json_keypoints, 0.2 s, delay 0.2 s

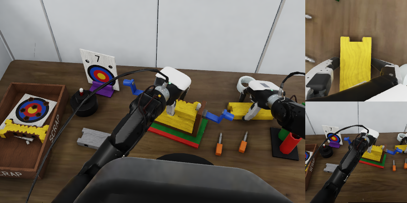R 585 -276 25, 0 35 -94, 100 4 1, 55, tips -5 102 187, -5 176 181, -14 122 115, -33 124 111, -52 128 109. L 522 -36 121, 6 -14 -99, 85 -51 12, 46, tips 10 109 183, 8 173 178, 17 123 114, 36 124 110, 55 128 108. Camera -3 21 815, 61 2 -79, 4 -100 0
{"right": {"points": [585.4, -318.3, 137.0, 547.6, -277.5, 24.2, 622.7, -274.5, 25.1], "thumb": [-5.4, 101.9, 186.6], "index": [-4.7, 176.3, 181.0], "middle": [-14.1, 122.1, 114.7], "ring": [-33.3, 124.1, 111.3], "little": [-52.1, 127.7, 109.0]}, "left": {"points": [515.2, -19.7, 239.4, 550.4, -53.0, 124.9, 494.4, -19.9, 116.8], "thumb": [9.7, 109.0, 183.0], "index": [7.8, 173.2, 178.0], "middle": [17.1, 123.4, 114.2], "ring": [35.6, 123.9, 110.1], "little": [54.9, 127.7, 107.8]}}

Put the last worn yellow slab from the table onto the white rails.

{"right": {"points": [585.4, -318.4, 137.0, 556.2, -277.2, 24.4, 614.2, -274.8, 25.1], "index": [-4.7, 176.2, 181.0], "middle": [-14.1, 122.1, 114.5], "ring": [-33.3, 124.1, 111.2]}, "left": {"points": [515.6, -19.5, 225.2, 541.5, -47.2, 109.2, 503.5, -24.5, 103.8], "thumb": [9.7, 108.2, 183.2], "index": [7.8, 173.6, 178.1], "middle": [17.1, 123.5, 114.2]}}
